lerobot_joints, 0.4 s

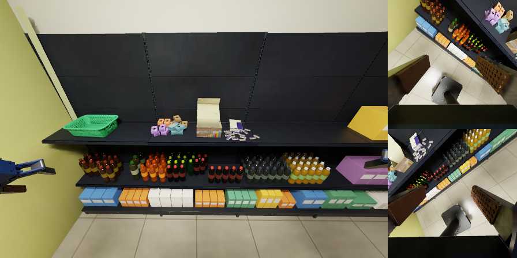R joints 98 -52 -153 -61 -147 -89, 245 -509 373, 55 -1 -83, -52 -78 -34, 75. L joints -60 -70 -151 88 -113 129, 283 488 309, 56 1 -83, 50 -80 33, 75. Torso joints 328. Base. Camera 14 -2 668, 85 0 -53, 0 -100 0
{"right_j1.pos": 97.7, "right_j2.pos": -51.7, "right_j3.pos": -153.3, "right_j4.pos": -61.0, "right_j5.pos": -146.5, "right_j6.pos": -89.2, "right_grip.pos": 100, "left_j1.pos": -59.6, "left_j2.pos": -69.6, "left_j3.pos": -150.7, "left_j4.pos": 87.9, "left_j5.pos": -113.1, "left_j6.pos": 129.3, "left_grip.pos": 100, "t1.pos": 328.0, "forward.pos": 0.0, "left.pos": 0.0, "turn_left.pos": 0.0}

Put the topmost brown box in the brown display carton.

{"right_j1.pos": 97.7, "right_j2.pos": -51.7, "right_j3.pos": -153.3, "right_j4.pos": -61.0, "right_j5.pos": -146.5, "right_j6.pos": -89.2, "right_grip.pos": 100, "left_j1.pos": -59.6, "left_j2.pos": -69.6, "left_j3.pos": -150.7, "left_j4.pos": 87.9, "left_j5.pos": -113.1, "left_j6.pos": 129.3, "left_grip.pos": 100, "t1.pos": 328.0, "forward.pos": 20.0, "left.pos": -3.4, "turn_left.pos": -0.1}
